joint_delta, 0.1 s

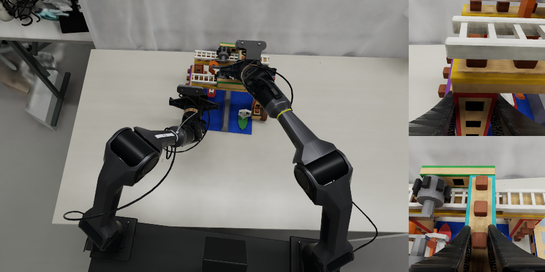R joints 33 123 -109 -28 41 43, 529 -41 221, 72 10 -68, 9 -99 -4, 15. L joints -35 123 -63 -55 -41 31, 488 106 110, 92 2 -40, 2 -100 -1, 31. Camera -38 35 950, 39 3 -92, 11 -99 2

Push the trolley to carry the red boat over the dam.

R465486520497514491499 L500500500500500500469
